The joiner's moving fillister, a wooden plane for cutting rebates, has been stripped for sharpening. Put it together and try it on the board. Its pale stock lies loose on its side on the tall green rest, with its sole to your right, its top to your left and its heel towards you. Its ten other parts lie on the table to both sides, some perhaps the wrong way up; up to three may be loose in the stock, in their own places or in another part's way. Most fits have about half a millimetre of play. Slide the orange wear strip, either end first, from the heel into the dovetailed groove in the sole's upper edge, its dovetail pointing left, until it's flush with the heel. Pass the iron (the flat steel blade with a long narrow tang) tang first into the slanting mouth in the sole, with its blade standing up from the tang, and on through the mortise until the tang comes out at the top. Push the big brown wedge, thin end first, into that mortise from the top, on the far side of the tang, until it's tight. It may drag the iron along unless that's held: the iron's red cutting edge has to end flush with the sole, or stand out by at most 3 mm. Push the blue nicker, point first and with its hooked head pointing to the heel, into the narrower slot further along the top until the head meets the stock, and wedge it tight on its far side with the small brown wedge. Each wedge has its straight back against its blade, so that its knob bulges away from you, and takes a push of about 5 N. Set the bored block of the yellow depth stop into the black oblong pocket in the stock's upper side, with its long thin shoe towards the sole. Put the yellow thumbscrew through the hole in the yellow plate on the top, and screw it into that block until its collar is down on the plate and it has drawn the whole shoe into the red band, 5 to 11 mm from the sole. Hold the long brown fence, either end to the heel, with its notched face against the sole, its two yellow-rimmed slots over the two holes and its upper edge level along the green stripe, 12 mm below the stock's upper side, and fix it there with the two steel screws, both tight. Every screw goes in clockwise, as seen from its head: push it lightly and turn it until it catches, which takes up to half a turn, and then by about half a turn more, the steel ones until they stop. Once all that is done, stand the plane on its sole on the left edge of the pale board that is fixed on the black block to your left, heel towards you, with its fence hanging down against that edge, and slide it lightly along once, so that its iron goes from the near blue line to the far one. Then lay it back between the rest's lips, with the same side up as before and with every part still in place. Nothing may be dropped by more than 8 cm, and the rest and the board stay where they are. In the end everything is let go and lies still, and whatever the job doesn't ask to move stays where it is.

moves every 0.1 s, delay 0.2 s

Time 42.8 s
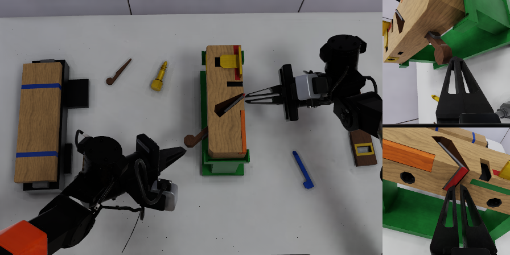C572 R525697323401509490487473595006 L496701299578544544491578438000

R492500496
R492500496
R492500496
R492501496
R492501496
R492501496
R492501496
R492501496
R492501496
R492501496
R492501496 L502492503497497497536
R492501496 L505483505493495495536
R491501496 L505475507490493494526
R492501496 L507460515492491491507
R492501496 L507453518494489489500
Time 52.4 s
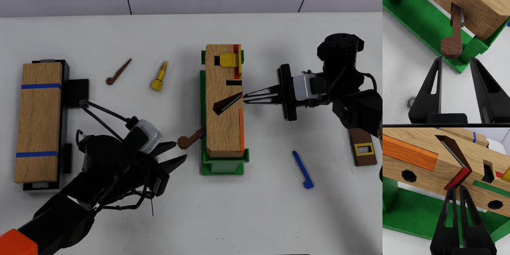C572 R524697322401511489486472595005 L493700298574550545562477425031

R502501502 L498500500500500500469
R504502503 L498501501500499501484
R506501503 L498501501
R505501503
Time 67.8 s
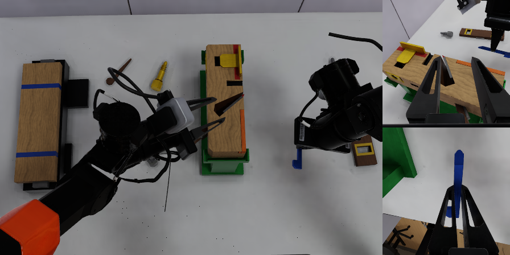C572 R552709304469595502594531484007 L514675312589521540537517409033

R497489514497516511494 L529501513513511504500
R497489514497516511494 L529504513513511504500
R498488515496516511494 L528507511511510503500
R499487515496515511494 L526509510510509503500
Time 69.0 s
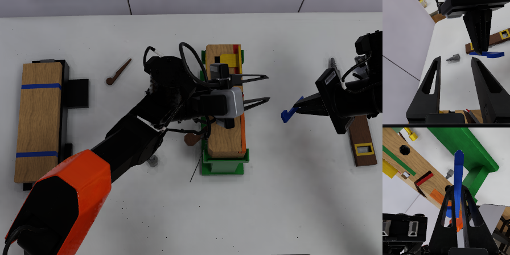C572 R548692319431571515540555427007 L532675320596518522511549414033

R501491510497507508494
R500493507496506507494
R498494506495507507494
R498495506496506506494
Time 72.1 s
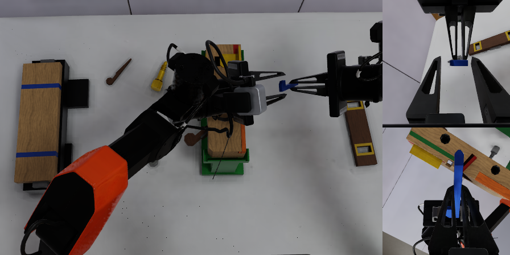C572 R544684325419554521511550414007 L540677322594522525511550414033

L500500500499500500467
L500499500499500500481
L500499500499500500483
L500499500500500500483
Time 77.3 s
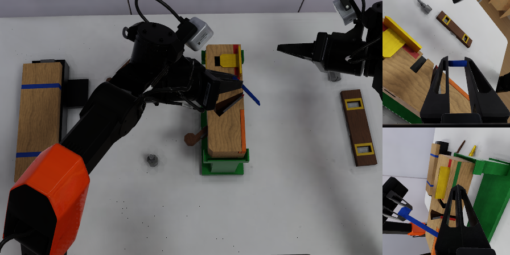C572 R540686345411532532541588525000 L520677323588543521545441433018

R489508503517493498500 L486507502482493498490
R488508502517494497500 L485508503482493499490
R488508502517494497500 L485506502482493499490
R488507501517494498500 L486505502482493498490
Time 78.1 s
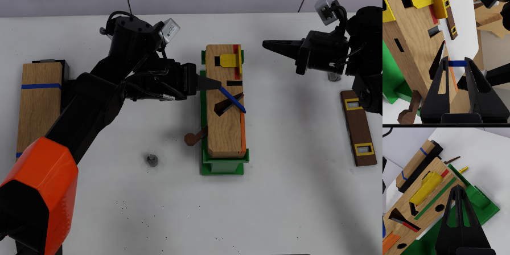C572 R533689349407520532537556574000 L510681323587547514548414484018

R489508495517494497500 L486505501482492498490
R490508492518494496500 L486505502482492498490
R491509489517495495500 L487504501482492498490
R492509487517496495500 L486505501482492498490
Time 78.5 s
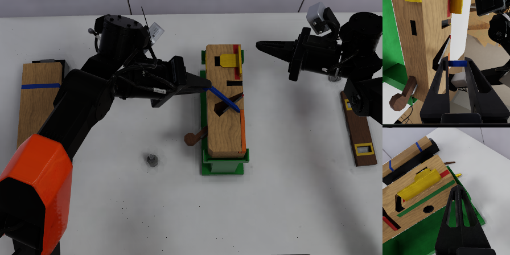C572 R530690348406516530534536587000 L506682322588547512546411507018

R493509486515496495500 L486504500482492498490
R493507486515496495500 L486504500482492498490
R494505489512497496500 L487503500482492498490
R495504491509498498500 L487503500482492498490
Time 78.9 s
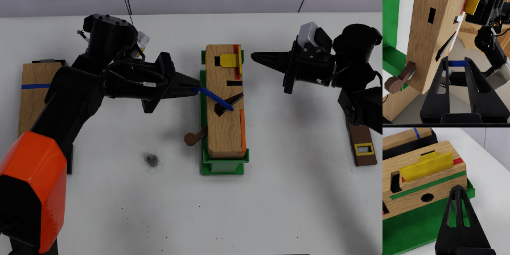C572 R528694344405516528530511595000 L502683322588546509541415534018

R496502494505499499500 L487503500482492498490
R497501496 L487503500482492498490
R497500498 L487503500482492498490
R497500498 L487502500482492498490
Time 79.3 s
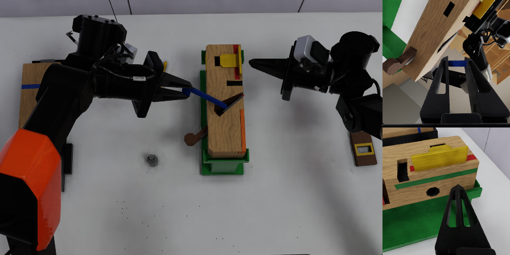C572 R528695341405515528528500596000 L498683321589545507533426558018

R497500498 L488502500482492498490
R498500498 L488502501482492498490
R498500499 L488504502483492498490
L488506503483492499490
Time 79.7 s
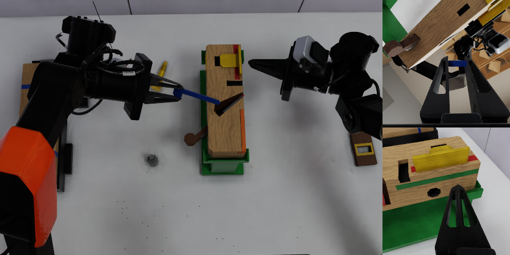C572 R527695341405515528528500596000 L494684320590544505524443579018

L488509504482492499490
L488511505481492499490
L488516509482492500490
L489521511482492501490
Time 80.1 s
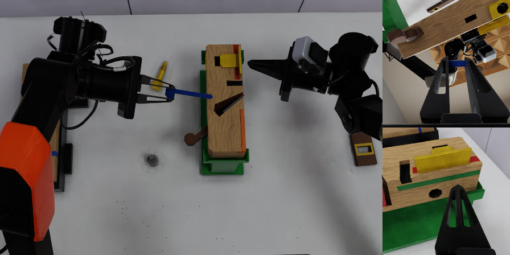C572 R527695341405515528528500596000 L490686321590543504512467593018

L493516508488495501490
L494516507491496501490
L494515507492496501490
L493515507492496501490
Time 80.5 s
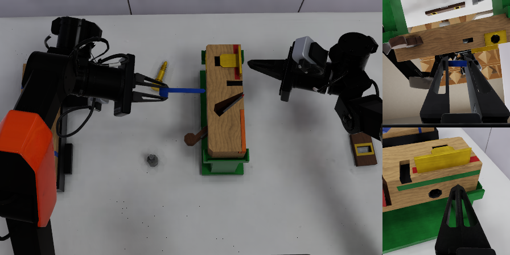C572 R527695341405515528528500596000 L488692323589545503506483598018

L494513506493497501490
L495511505495497501490
L496509504496497500490
L496508503496498500490
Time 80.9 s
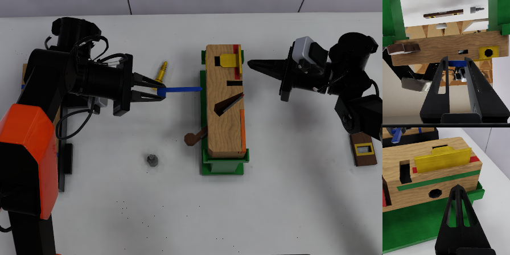C572 R527695341405515528528500596000 L487696325589546502501492600018

L495509503495498501490
L495509504495498501490
L496507503496498500490
L497504502
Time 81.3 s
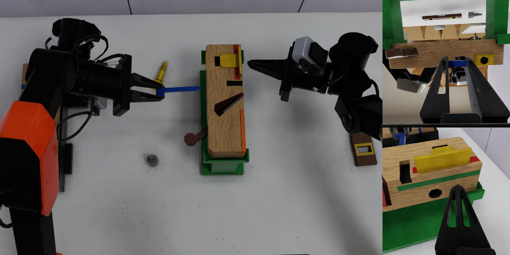C572 R527695341405515528528500596000 L486698326589547502500496600018

L498502501
L498502501
L498501501
L498501501
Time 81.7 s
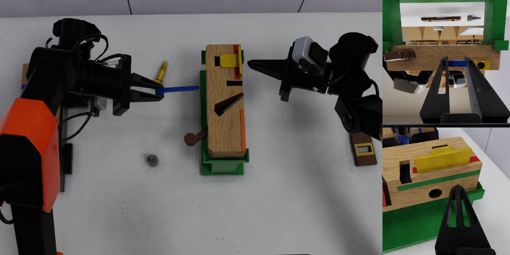C572 R527695341405515528528500596000 L486700327588547502499499600018

L498501500
hold
hold
hold
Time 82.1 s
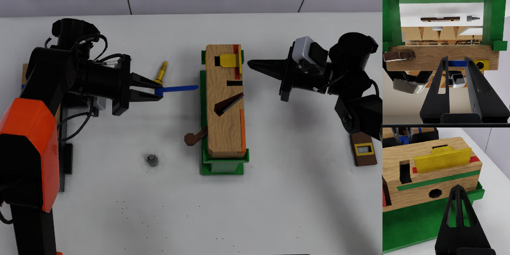C572 R527695341405515528528500596000 L485700327588547502498500600018

hold
R498500500 L503500500
R496500501 L506500500500501499490
R495499501 L509499499500502498490
R496500500499500500500 L507499499
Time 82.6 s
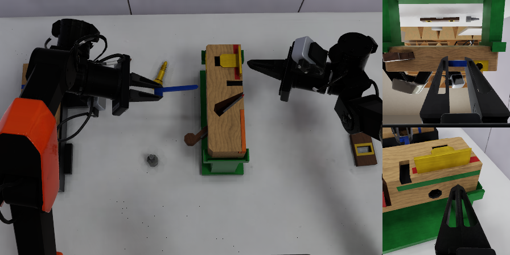C572 R526695341405515528528500596000 L485700327588547502497500600018

R495500501 L505499499
R494500501499500499500 L503499499
R495501501 L503499499
R497501500 L502499499
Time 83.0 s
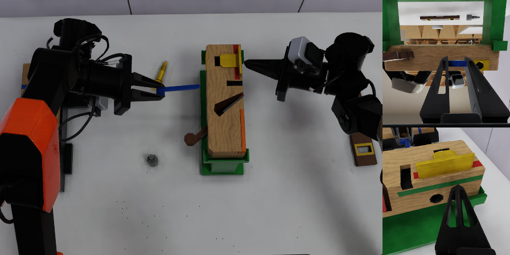C572 R524695341405516528528500596000 L486700327589546502498500600018

R498501500 L503499499
R498501500 L502499500
R498501500
R498501500
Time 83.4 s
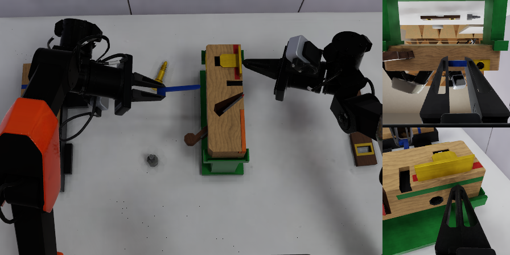C572 R524695341406516528529500596000 L487700327589546502499499600018

R498501499
R498501499
R498501499
R498501499
R498501499
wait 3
L501500499
R498501499 L502501499500501501490
L504501499
L505500501
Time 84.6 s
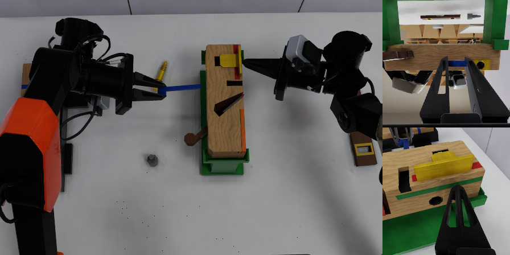C572 R524695341406516528529500596000 L487700327589545501499500600018

L505499500
L505498501
L505498500
L505497500
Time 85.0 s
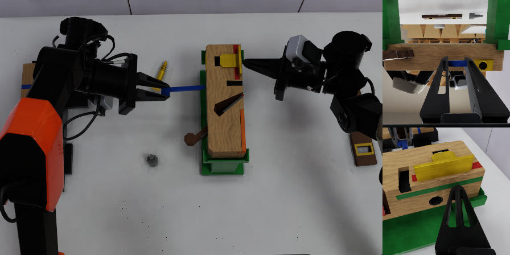C572 R524695341406516528529500596000 L489699327589546500500500600018

L503498500
hold
hold
hold
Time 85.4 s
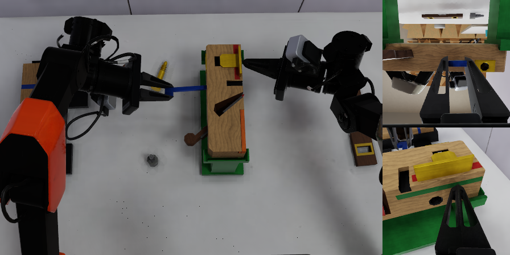C572 R524695341406516528529500596000 L490699327589546500500501600018

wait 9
L505499500
L510498500
L514498499
L514499497
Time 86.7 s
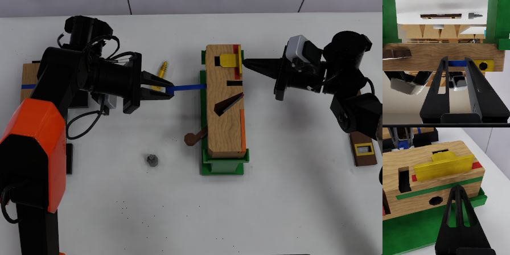C572 R524695341406516528529500596000 L492698327589546501499500600018

L514498497
L512497498
L511498499
L511498499
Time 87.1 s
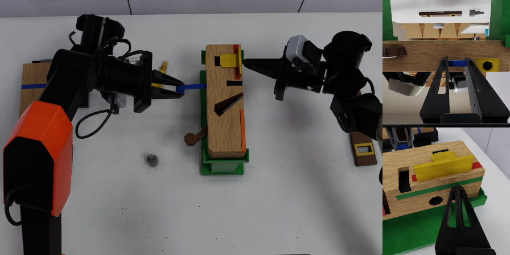C572 R524695341406516528529500596000 L496698327589546501499500600018

L511499499
L511499498
L510499499
L509499499
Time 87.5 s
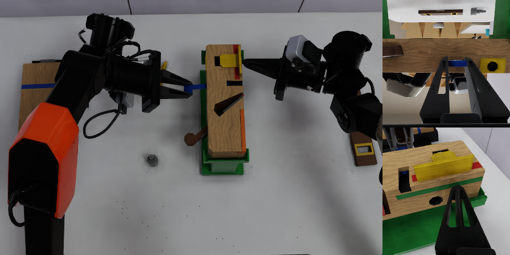C572 R524695341406516528529500596000 L500697327589546501499500600018

L507499499
L507500499
L508501500
L508501500
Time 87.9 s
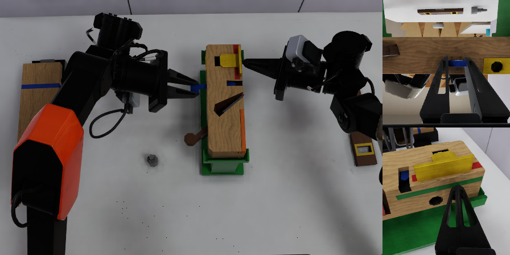C572 R524695341406516528529500596000 L503696327589546501499500600018

L505501499
L504500499
L503500499
R498501499 L502501499
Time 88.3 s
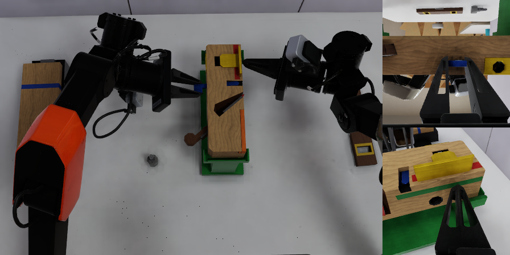C572 R524695341406516528529500596000 L505696327589546501499499600018

R498501499
hold
hold
hold
R498501499
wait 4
L500500500501500500514
L500500500501500500509
L500500500500500500506
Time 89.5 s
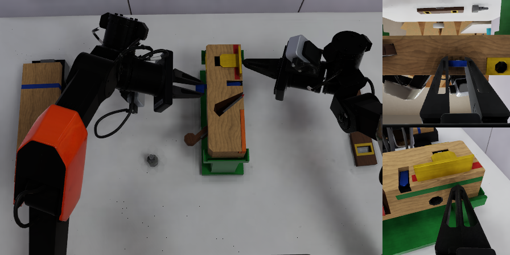C572 R524695341406516528529500596000 L505696327589546501499499600018

hold
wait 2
L491501500
L484502500
L487502500
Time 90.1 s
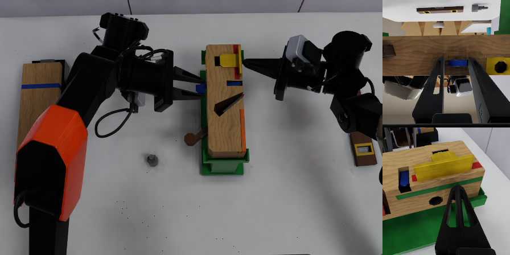C572 R524695341406516528529500596000 L505696327589546500500499600026

L486502502
L487501500
L488501501
L493500502500499500474
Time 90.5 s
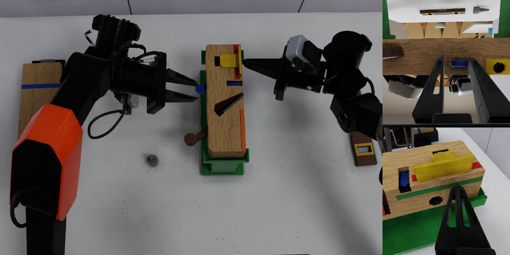C572 R524695341406516528529500596000 L501697326589546500501499600026

L497500501500499500474
L498500501500499500488
hold
L498500501
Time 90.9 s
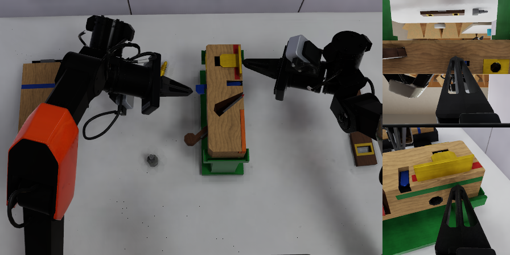C572 R524695341406516528529500596000 L500697326589546500500500600000

R498501499
R498501499 L502500500
L506499500
L508499499500501500500
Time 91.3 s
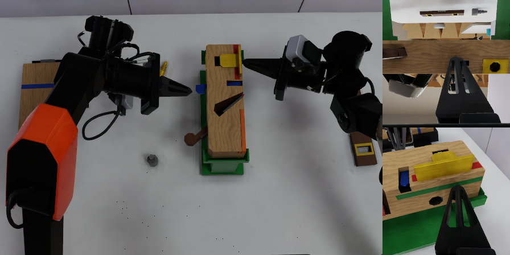C572 R524695341406516528529500596000 L499697326589546501499500600000

L507500499
L508500498
L508499497
L506499497
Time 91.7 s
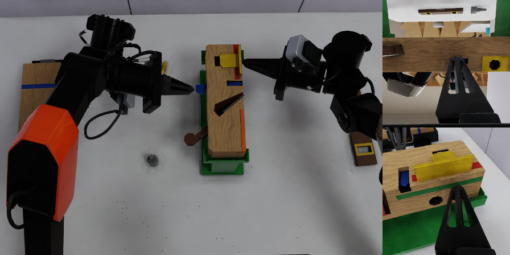C572 R524695341406516528529500596000 L501696327589546501499500600000

L504500497
L502501498
L502500499
L502500499
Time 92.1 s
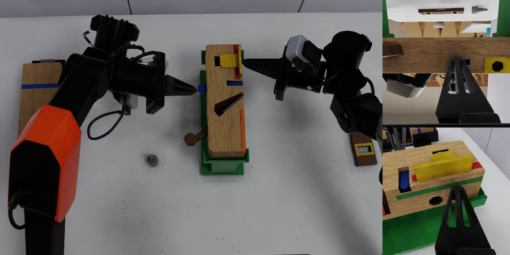C572 R524695341406516528529500596000 L502697326589546501499500600000

L502500499
L502501499
L502500499
hold
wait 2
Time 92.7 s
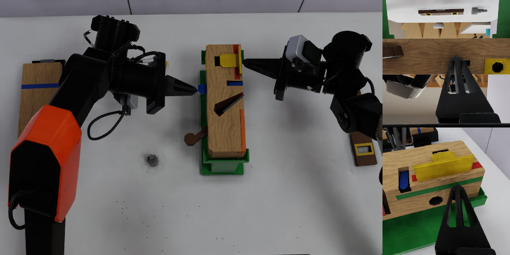C572 R524695341406516528529500596000 L502697326589546501499499600000

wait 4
L490498500503501500527
L479496501505501500527
L473496504510501501518
L472496507515500502500
L474497505517501503500
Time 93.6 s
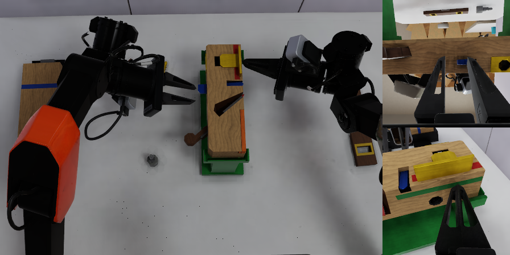C572 R524695341406516528529500596000 L499696325589546500504491600026

L476497504519502504500
L476497504519502504500
R498501499 L477497504519502504500
R498501499 L477499504518503504500
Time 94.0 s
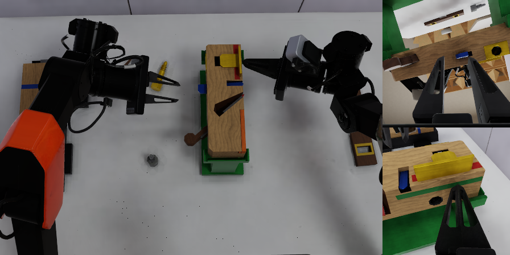C572 R524695341406516528529500596000 L491696325587549507511467594026

L478499504518503505500
L478501504518502505500
L478502504518503505500
L478502504518503506500
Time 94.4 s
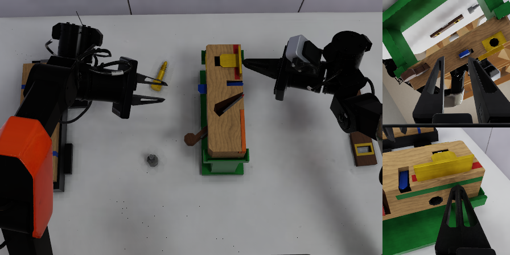C572 R524695341406516528529500596000 L485696326585551514520445581026

L479502505518503507500
L480503504517503507500
L480504504517503507500
L480505504517504507500
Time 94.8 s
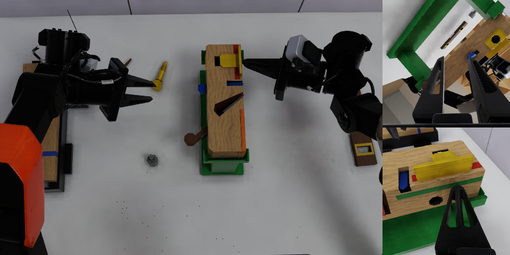C572 R524695341406516528529500596000 L480698327581554520531429563026

L480505505517504508500
L481507506517503508500
L481507506516503508500
L481508505516504509500
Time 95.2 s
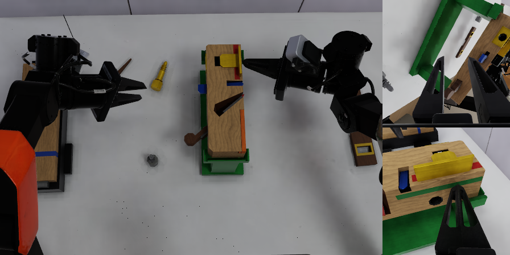C572 R524695341406516528529500596000 L474700328578557528543420542026

L482507506516504509500
L482508506516504509500
L482509506515504510500
L482509506515504510500
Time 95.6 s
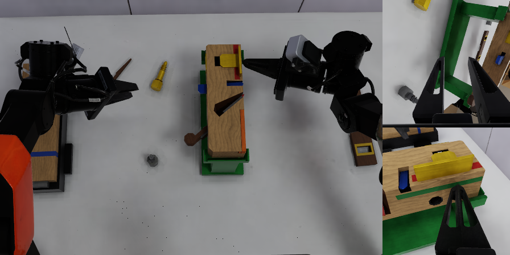C572 R524695341406516528529500596000 L470703329574559533555419521026

L483509507515504510500
L483510507515504511500
L483510507515505511500
L483512507514505511500
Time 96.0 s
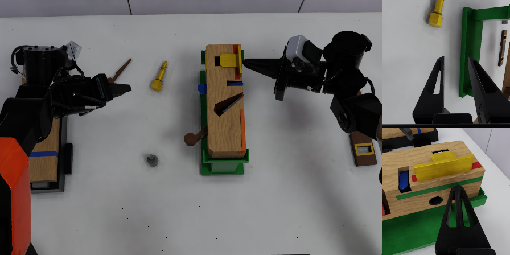C572 R524695341406516528529500596000 L466707332569561540567425499026

L483513508513504511500
L484514508513504511500
L484513508513504512500
L484514508513504512500
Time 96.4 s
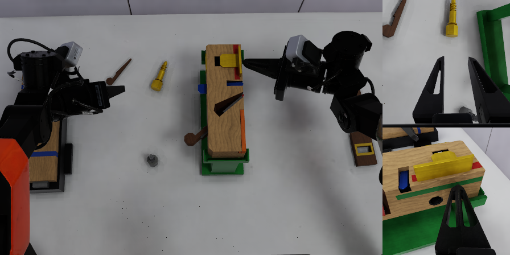C572 R524695341406516528529500596000 L461711335563562548577441475026

L484514509513504512500
L484514508512504513500
L484514508512504513500
L486514508512504512500
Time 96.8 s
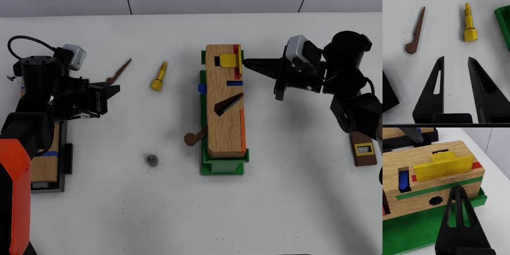C572 R524695341406516528529500596000 L458715338556562554583462458026

L487514507510503511500
L489511505506502508500
L491509504505501507500
L491508505506501508500
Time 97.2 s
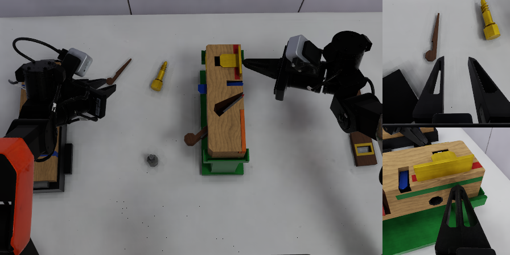C572 R524695341406516528529500596000 L455719340551562560583481448026

L492509504506502508500
L493507503504501505500
L492507503503501505500
L491507504505501507500
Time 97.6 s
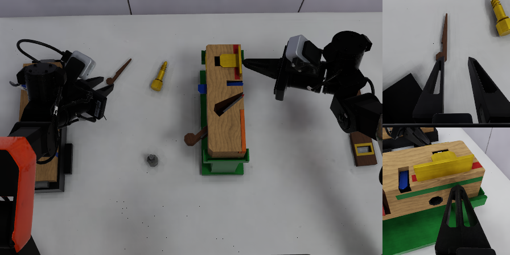C572 R524695341406516528529500596000 L453720342548561563583493444026

L492506503503500504500
L494505500
L494503500
L494502501
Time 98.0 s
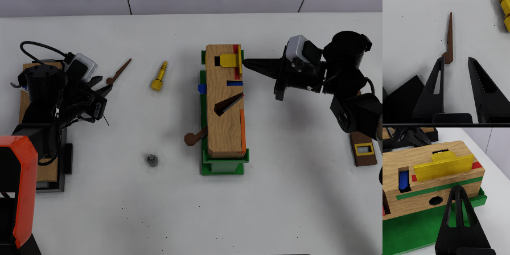C572 R524695341406516528529500596000 L452722343546561565582499443026

L494501501
R498501499 L494501501
L495501500
L497501500
L497501500
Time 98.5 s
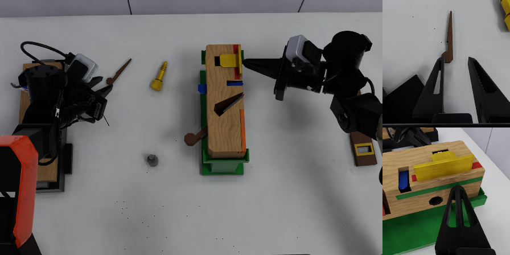C572 R524695341406516528529500596000 L452722343546561565582500442026

hold
hold
hold
R498500499
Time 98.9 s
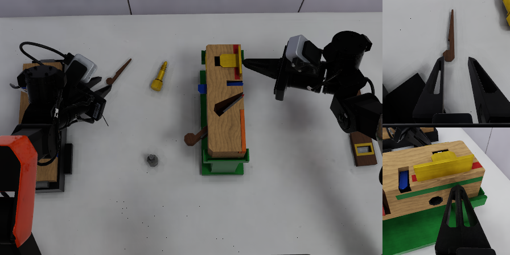C572 R524695341406516528529500596000 L452722343545561565582500443026

L505507508
L509514516501499499500
L511518518
L511519514
L510515511
L509511510
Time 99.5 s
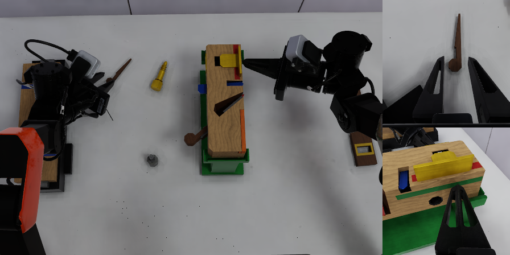C572 R524695341406516528529500596000 L453726348545560566583500444026

L507506506
L505502503
L503501501500500499474
L503501501500500499474
